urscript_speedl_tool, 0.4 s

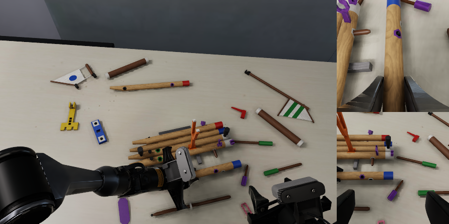R 224 571 177, -16 55 82, 98 0 19, 76. L 65 703 256, 72 63 29, 24 16 -96, 21. Camera 734, 0 83 55, 100 0 0

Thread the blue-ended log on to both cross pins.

speedl(in_tool([0.000, 0.000, 0.000, 0.00, 0.00, 0.00]), a=5) # right
rq_move(58) # right
speedl(in_tool([-0.005, -0.011, 0.002, 0.01, 0.01, 0.01]), a=5) # left
rq_move(255) # left
